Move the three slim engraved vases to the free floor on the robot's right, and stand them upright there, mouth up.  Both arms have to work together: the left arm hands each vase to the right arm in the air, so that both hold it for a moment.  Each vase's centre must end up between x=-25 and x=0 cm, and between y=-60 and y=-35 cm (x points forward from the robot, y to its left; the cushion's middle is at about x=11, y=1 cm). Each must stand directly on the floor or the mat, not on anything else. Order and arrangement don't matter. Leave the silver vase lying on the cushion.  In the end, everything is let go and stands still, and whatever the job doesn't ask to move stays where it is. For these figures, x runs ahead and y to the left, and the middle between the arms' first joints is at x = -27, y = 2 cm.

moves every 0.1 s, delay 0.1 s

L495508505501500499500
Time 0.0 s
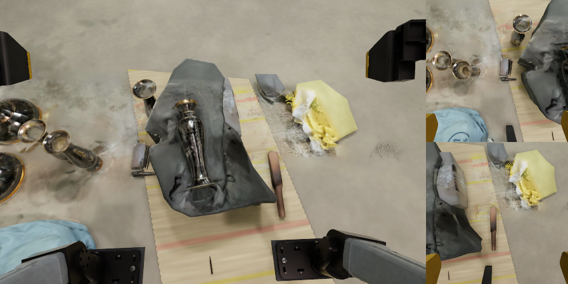C567 R570561304499588547600499503093 L420558302495587550600503505093

L490515510502500498500
L481530520504500497500
L474537529508501496500
L469544536512503495500
L466545541515504496500
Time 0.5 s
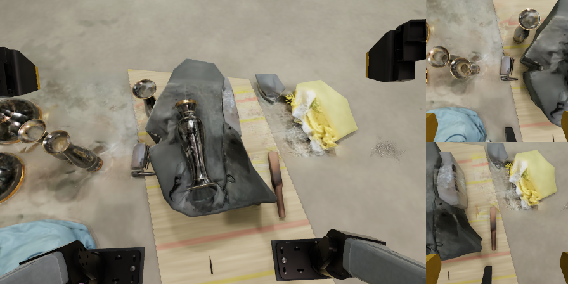C567 R570561304499588547600499503093 L412574306497588548600498509093

L463548541517505496500
L462549538518506497500
L462549531520506499500
L462548527521506500500
L464547520522506501500
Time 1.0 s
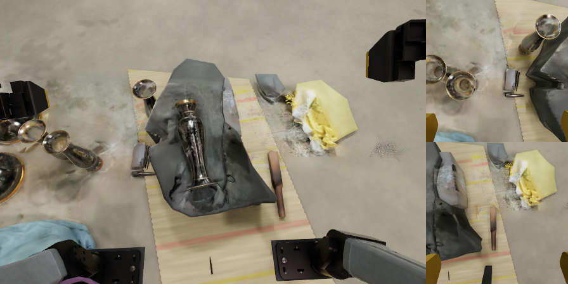C567 R570561304499588547600499503093 L398601313503582557599490509093

L464546516522506502500
L468544509523506504500
L471541506523506505500
L475537501523506506500
L476534498523506507500
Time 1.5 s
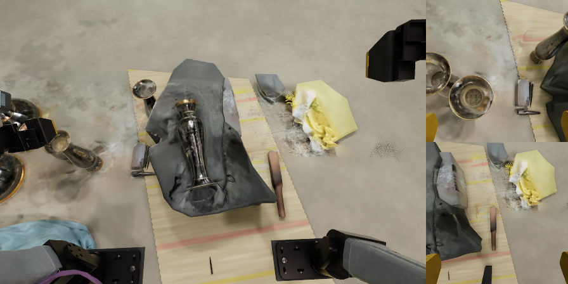C567 R570561304499588547600499503093 L386627310505572569599485508093

L481530494522506509500
L484528492522506509500
L489523490522506510500
L491520488521505511500
L495512490520505512500
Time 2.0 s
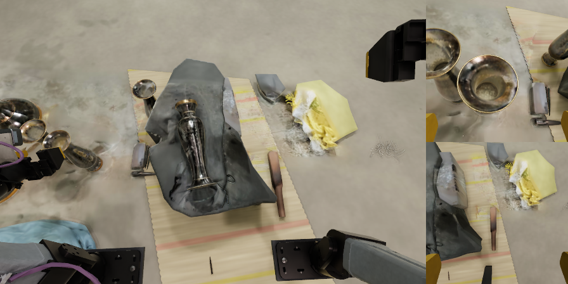C567 R570561304499588547600499503093 L382645302502559581599487507093

L496507492518505512500
L496500496516506511500
L497498497514505509500
L499497498511505507500
L503498497509504505500
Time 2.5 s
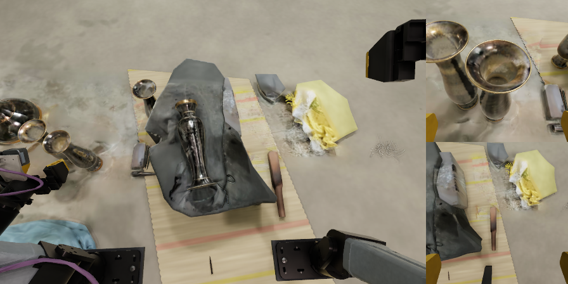C567 R570561304499588547600499503093 L380650298498548588600496505093

L504497498507504503500
L504496499506504501500
L504496500505503500500
L505497500504503500500
L505498499503503499500
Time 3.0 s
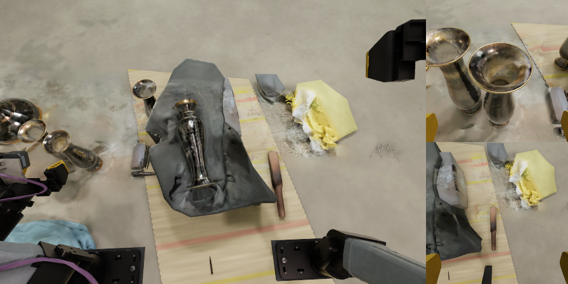C567 R570561304499588547600499503093 L380650298497545589600500503093

L506499499503503498500
L505500499502502498500
L504501499
L502500499
hold
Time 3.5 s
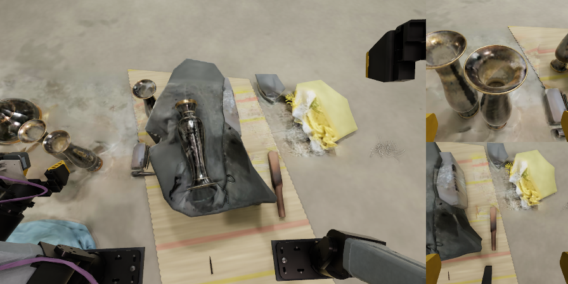C567 R570561304499588547600499503093 L381650297500542591600498501093

hold
hold
hold
L499507504500501500500
L498514507
L496527515500503501495
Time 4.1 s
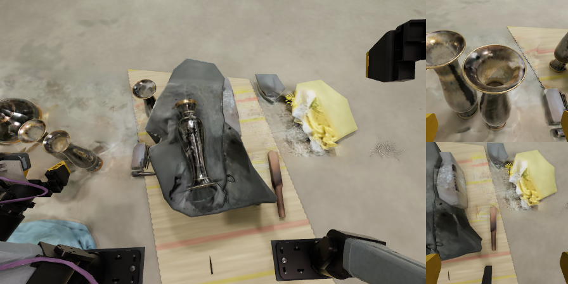C567 R570561304499588547600499503093 L382652297501543590600496501093

L491532525500505502495
L490534536501507504493
L492534542501507504500
L495527540501506503491
L496519536500504502493
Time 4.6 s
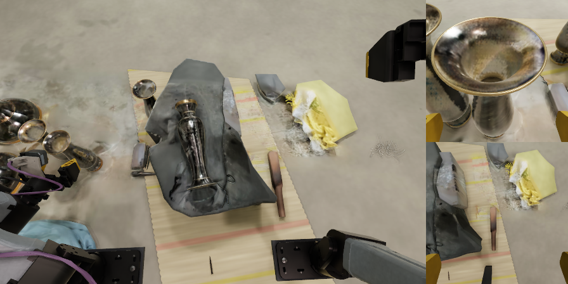C567 R570561304499588547600499503093 L382667308510542590599497490082

L494510529499502502491
L493507525499500502494
L494506517
L495506510497498499500
L495505506497497500500
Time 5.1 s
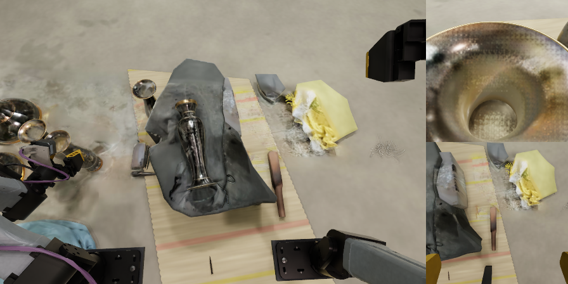C567 R570561304499588547600499503093 L382669315514541590599499485073

L494504506498497500500
L495504505497497500500
L495504505497497500500
L496504504498498500500
L497503503
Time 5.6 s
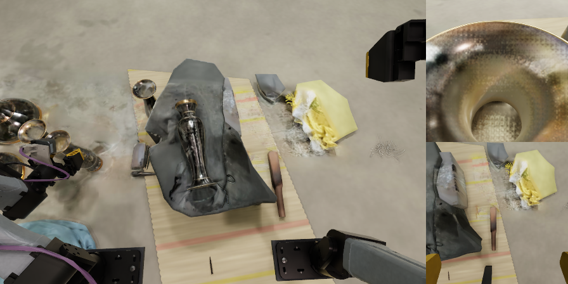C567 R570561304499588547600499503093 L380669316512542590599500487073

L499503501499499499460
L501503499499500499460
L502502499499500499475
L502502499499500499486
L502502499499500499486
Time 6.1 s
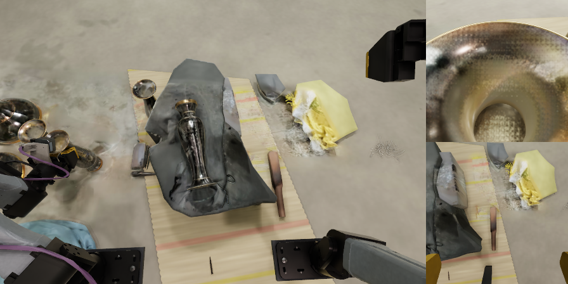C567 R570561304499588547600499503093 L380670317512542590599500487043

L502502499499500499486
L505492498
L509483496
R497502500499502503500 L520463493
R495505500499504506500 L528443491500501499490
R489510499497508513500 L530423494503503500490
R484514499496512519500 L523408502508506504490
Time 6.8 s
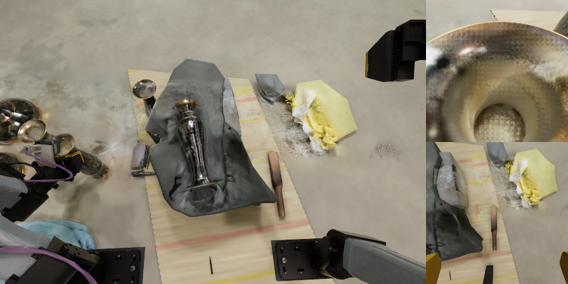C567 R569562304499589545600502500093 L391664310514551585599489490043

R478515499496514524500 L514403508512506509490
R475514499497516527500 L514407505512506508490
R474513500496518528500 L521417500509506505490
R473509500496518528500 L526425496507506502490
R473506499496519527500 L529427495506506501490
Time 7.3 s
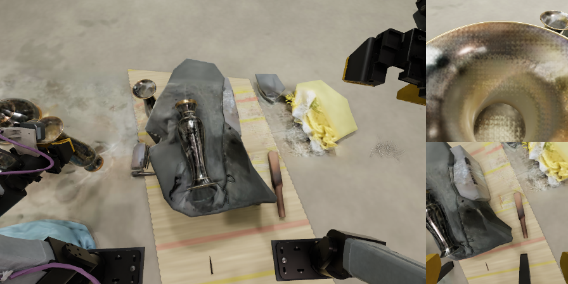C567 R562571303483591538594527479093 L397633310515547587599497485043

R473506498496519528500 L529427494506506500490
R473506496494519527500 L530427494506505500490
R472506496493519527500 L531427493505505500490
R473505497492518527500 L534425492505506500490
R472505496491518527500 L534419493505506501490
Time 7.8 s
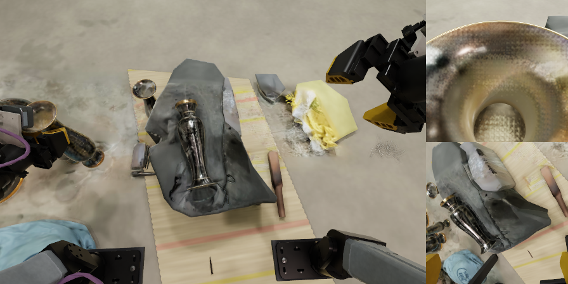C567 R555577301466588534575547452093 L409611306519548585598495480043

R472504495490517527500 L537414493507508502490
R472504494489517527500 L542413491508509502490
R471503493488517526500 L552422486508516501490
R472503493487516526500 L560431481508523501490
R472502493486516525500 L570444481508527500490
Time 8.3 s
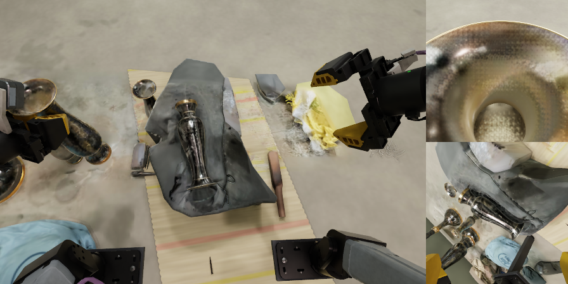C567 R547583299450582529547553429093 L426588302530550581595494468043

R473502493485516525500 L579451481510531500490
R473501492484516525500 L585457484512533500490
R474500491483515525500 L582459488513531500490
R474500490482515525500 L578461495514528499490
R474500490481514524500 L574461500516525498490
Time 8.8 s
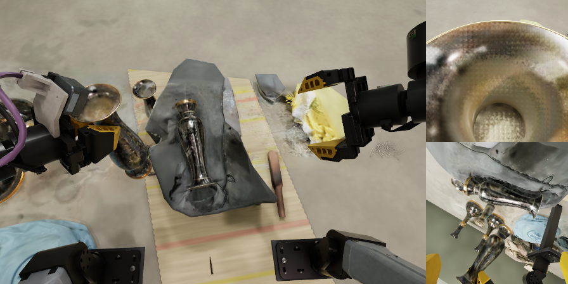C567 R540587297437574524518543412093 L460586294563554557572489431043

R474499489480514524500 L573460508518524496490
R475498489480514524500 L573458515520523494490
R476498488479513524500 L575455519521523492490
R477498488478513523500 L578451520522523489490
R477497489478512523500 L572447520523521487490
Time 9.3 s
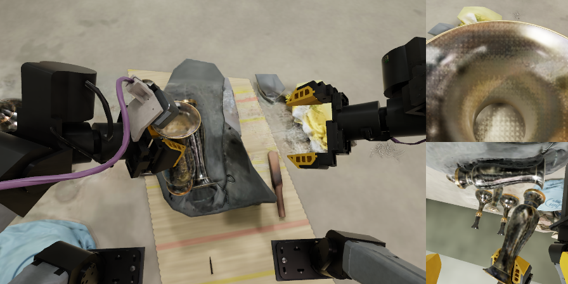C567 R533592293425563519493520402093 L489591291576559528543486411043

R477496490478512523500 L567447518521519485490
R471493495483503518500 L557447514520517483490
R465490501489494513500 L550447511519516482490
R461489505493487510500 L541447508518514482490
R462489509496485507500 L535448506516512483490
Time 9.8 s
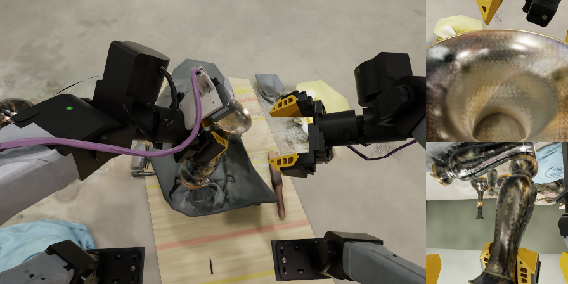C567 R523594292417555507491500400093 L506591294580558517528489405043

R466487508498485506500 L526448505515510484490
R468486505499486506500 L520448506515508484490
R473487501499487506500 L516447507515507484490
R475489498499488506500 L515448506515507484490
R480489497498490505500 L515448507515507484490
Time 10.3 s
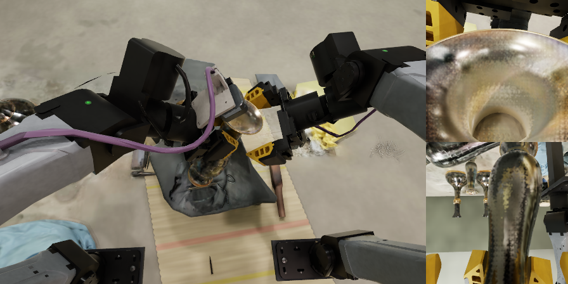C567 R512594295416554492509500400093 L509591294581557514525489404043

R483489496497492505500 L515449506515506484490
R488489496497495505500 L513453506514506485490
R492489494496497505500 L510462505513504488490
R494491493495497504500 L508468503511504489490
R494491493495497504500 L508468504511503490490
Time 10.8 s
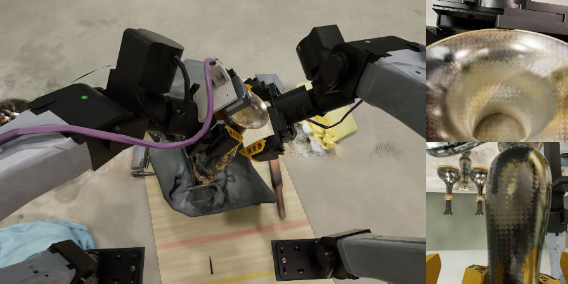C567 R510593296416553489514501401093 L511586294584553514523490403043

R495492493495498503500 L508469504511503490490
R495495492495498503500 L508472503510503491490
R497498493495498501500 L508475503509503492490
R498501494496498500500 L508478504509503492490
R498503496497499499500 L508479504508503493490
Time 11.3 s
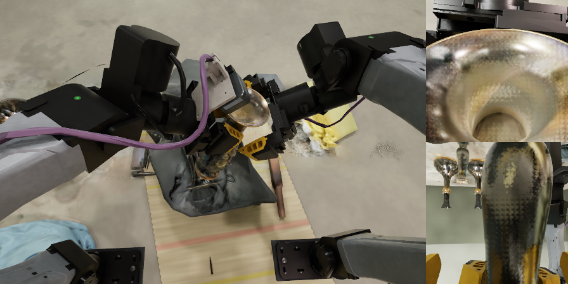C567 R509589295414549487516501401093 L510584294585550515522492403043

R499506496497499498500 L508481504508502494490
R499507496497499498500 L507483504508502494490
R499507496497499498500 L507483504508502494490
R499508496497499497500 L507483504507502494490
R500508496497499497500 L508483504507502494490
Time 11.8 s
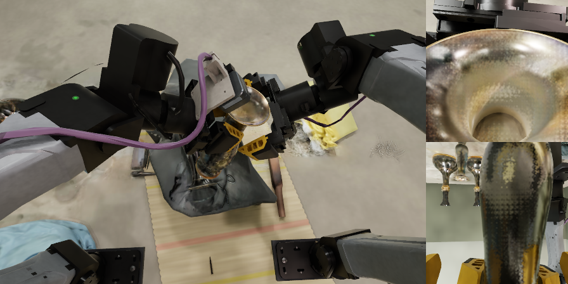C567 R508589295413548487516501401093 L510583294586550515521492403043

R500508497497499497500 L508483504507502494490
R500508497497499497500 L507484504507502495490
R500509497497499497500 L507483505507502495490
R500509497497499497500 L507484504507502495490
R500509497497499497500 L508483504507502495490
R500509497497499497500 L508484504507502495490
R505509498497500497500 L507484504507502495490
R510509499497500497500 L507484504507502495490
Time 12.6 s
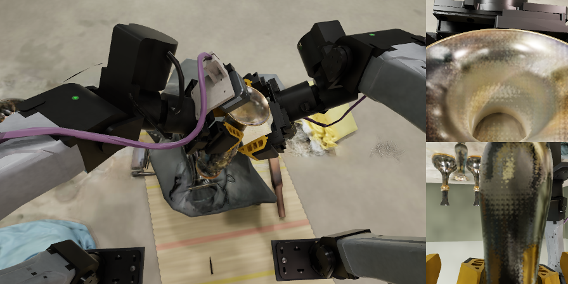C567 R508589295413548486516501401093 L510583294586549515521492403043

R515509500498500497500 L508484504508502493490
R520509501498500496500 L507485505508501491490
R518504501 L498505505502497495490
R515500502 L492532506493494499490
R508500500 L490549506487492501490
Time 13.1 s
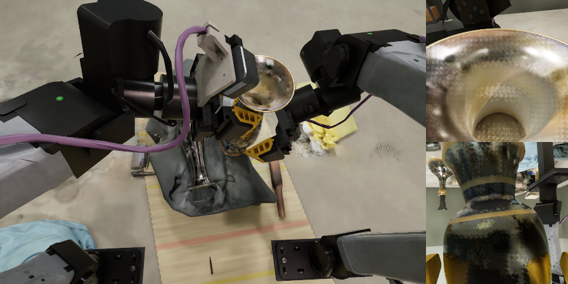C567 R512592294415549483518498402093 L516564293596524513511512401043

R503500500 L489557507484491502490
R498500500 L488555510483490504490
R494500499 L488548513485489505490
R492500500 L488546515485488507490
R491499500 L488550515484487509490
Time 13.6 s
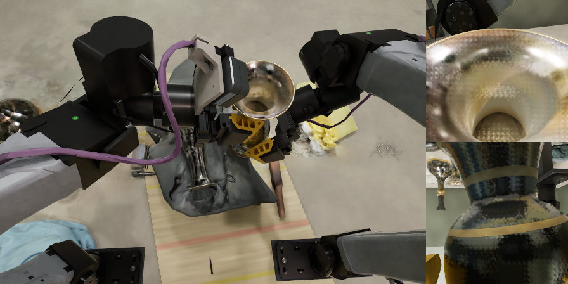C567 R510592294415549482519497402093 L516564291599514509508511401043

R494498500501503499500 L488555515483487511490
R495497500502502499500 L489555514483487512490
R497496500503502500500 L490550513485488512490
R500496501503502500500 L491541514487489511490
R502496501503503500500 L493534513490490509490
